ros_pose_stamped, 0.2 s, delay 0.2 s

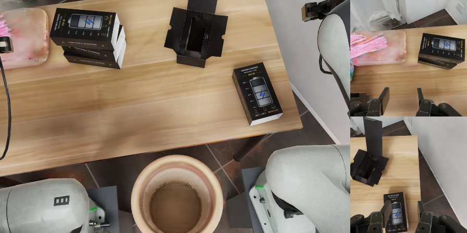R 341 -359 389, 42 1 -91, 1 -100 0, 46. L 347 354 391, 46 1 -89, -3 -100 -3, 47. Camera -59 15 1013, 31 -4 -95, -13 -99 0
right_pose: {position: {x: 0.3405, y: -0.3587, z: 0.3889}, orientation: {x: -0.976, y: -0.005, z: -0.216, w: 0.002}}
right_gripper: {position: 0.0462}
left_pose: {position: {x: 0.3475, y: 0.3536, z: 0.3907}, orientation: {x: -0.971, y: 0.020, z: -0.237, w: 0.013}}
left_gripper: {position: 0.0468}

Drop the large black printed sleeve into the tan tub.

right_pose: {position: {x: 0.3427, y: -0.3393, z: 0.3232}, orientation: {x: -0.999, y: -0.027, z: 0.022, w: -0.039}}
right_gripper: {position: 0.0256}
left_pose: {position: {x: 0.4162, y: 0.2601, z: 0.3816}, orientation: {x: -0.932, y: 0.292, z: -0.153, w: 0.150}}
left_gripper: {position: 0.0263}
